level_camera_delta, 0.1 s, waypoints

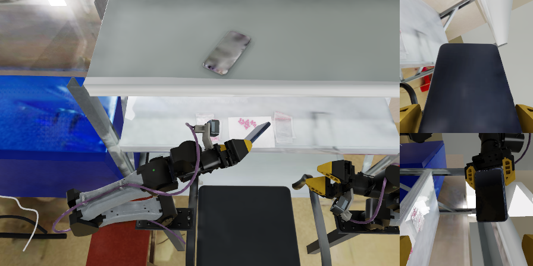R 303 788 307, -98 -4 20, 4 -100 -1, 92. L 90 718 371, 88 13 46, 31 -89 -33, 76. Camera 993, -3 86 50, 100 3 0

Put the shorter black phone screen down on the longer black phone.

R498514501498500494501 L461473508511492522458
